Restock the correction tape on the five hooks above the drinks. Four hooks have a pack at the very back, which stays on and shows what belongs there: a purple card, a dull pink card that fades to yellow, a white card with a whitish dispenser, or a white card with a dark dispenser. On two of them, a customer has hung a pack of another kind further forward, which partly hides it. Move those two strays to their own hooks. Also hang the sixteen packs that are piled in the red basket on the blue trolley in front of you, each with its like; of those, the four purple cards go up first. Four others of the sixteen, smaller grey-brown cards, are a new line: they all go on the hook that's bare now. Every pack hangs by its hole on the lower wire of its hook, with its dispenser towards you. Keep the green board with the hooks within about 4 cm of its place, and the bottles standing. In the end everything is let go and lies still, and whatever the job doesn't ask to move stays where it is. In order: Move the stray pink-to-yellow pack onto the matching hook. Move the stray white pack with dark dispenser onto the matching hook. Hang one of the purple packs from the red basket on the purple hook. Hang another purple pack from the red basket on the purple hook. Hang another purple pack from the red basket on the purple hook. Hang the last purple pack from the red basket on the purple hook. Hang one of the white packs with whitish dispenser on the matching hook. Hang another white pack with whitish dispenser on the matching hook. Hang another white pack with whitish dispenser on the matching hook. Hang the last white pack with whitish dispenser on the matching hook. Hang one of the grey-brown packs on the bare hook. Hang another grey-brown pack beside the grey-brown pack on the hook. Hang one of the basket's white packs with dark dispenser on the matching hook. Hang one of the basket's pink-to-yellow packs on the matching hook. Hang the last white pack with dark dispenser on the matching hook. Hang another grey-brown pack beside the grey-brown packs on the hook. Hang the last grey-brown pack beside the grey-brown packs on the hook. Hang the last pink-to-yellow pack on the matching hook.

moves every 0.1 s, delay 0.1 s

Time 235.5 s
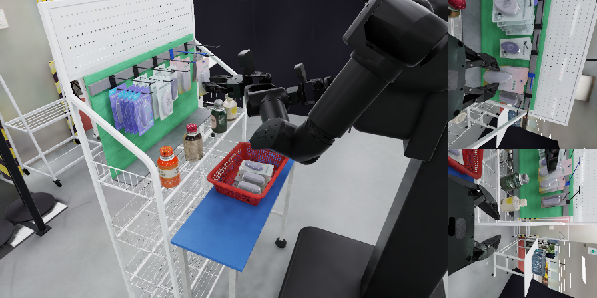C533 R538635563413530540542500591056e669585517 L478600525418510556555486583033e539594403

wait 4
L496502502
L492504504
L485502508
L480500509
L479498508
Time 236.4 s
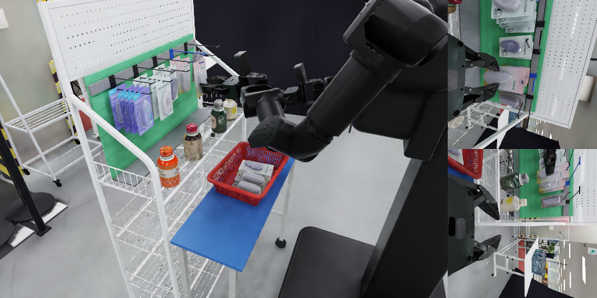C533 R538635563413530540542500591056e669585517 L474602527418511556555486582033e538593405

L488500504e490492507
L491499504e489492506
L491500505
L491500505
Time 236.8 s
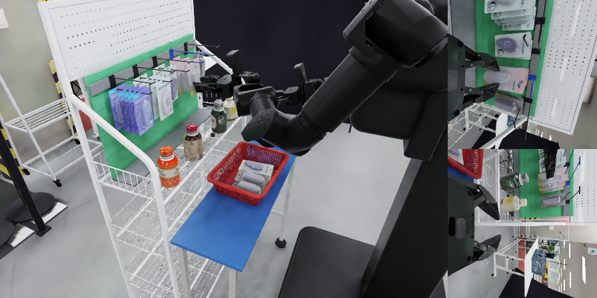C533 R538635563413530540542500591056e669585517 L469602528418511556554486583033e535590407

L493500505
L493499504
L493499504e492493505
L493499504e491492505
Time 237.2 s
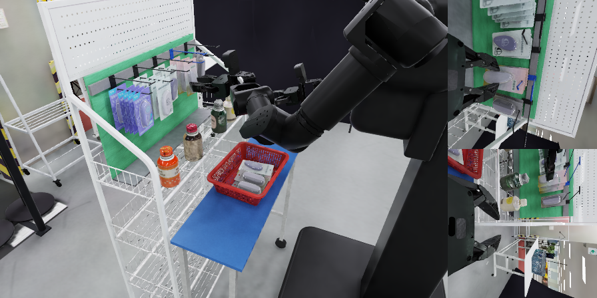C533 R538635563413530540542500591056e669585517 L465602530418511556555486583033e534589409

L493499503
L497500501501500501518
L500500501501500500518
L502500502500500500515
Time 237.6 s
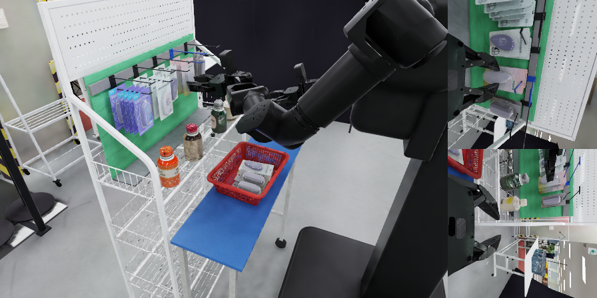C533 R538635563413530540542500591056e669585517 L463601531418509556554486583039e532587410

L502501502500500500507
hold
hold
hold
